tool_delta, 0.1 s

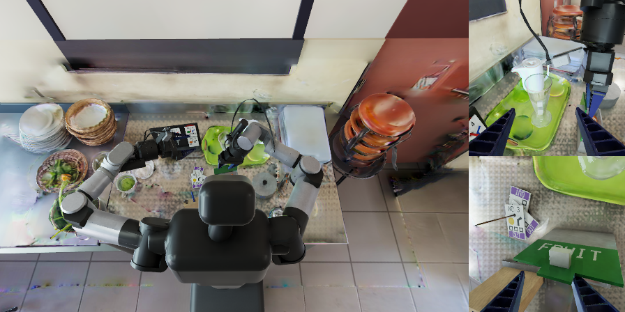R -31 1162 550, -43 90 -3, 89 43 19, 53. L -178 1015 602, 89 25 39, 40 0 -92, 72. Camera 1309, 1 88 47, 100 -2 0

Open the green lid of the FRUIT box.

R505500498500500500501 L500500500500500500501
